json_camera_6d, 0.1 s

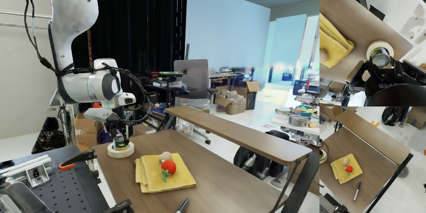R -168 148 774, 8 92 39, -88 -12 46, 65. Camera 391, 0 -97 -25
{"arm": {"position": [-0.168, 0.148, 0.774], "rotation": [-0.468, 0.376, -0.800, -0.880, -0.117, 0.460], "gripper": 0.065}}

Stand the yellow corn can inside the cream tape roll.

{"arm": {"position": [-0.168, 0.157, 0.779], "rotation": [-0.469, 0.387, -0.794, -0.880, -0.123, 0.459], "gripper": 0.025}}
